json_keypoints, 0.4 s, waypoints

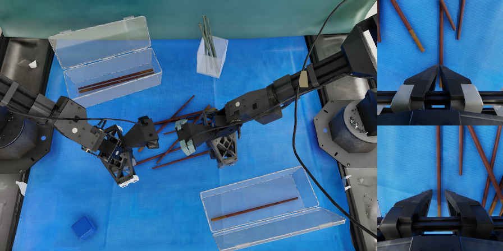R -35 -72 18, -5 18 -98, 96 28 0, 18. L -69 150 19, 7 -21 -97, -94 -35 1, 0. Camera -316 4 798, 42 -2 -91, -2 -100 1
{"right": {"points": [-28.8, -93.4, 135.7, -52.9, -77.2, 17.7, -16.5, -66.5, 17.9]}, "left": {"points": [-76.8, 175.2, 136.3, -78.1, 146.0, 19.4, -59.3, 153.0, 19.2]}}

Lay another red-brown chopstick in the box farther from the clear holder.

{"right": {"points": [-27.5, -94.4, 131.1, -51.6, -79.7, 13.0, -15.1, -69.1, 13.0]}, "left": {"points": [-79.5, 177.6, 132.9, -80.1, 150.8, 15.5, -61.3, 157.7, 15.6]}}
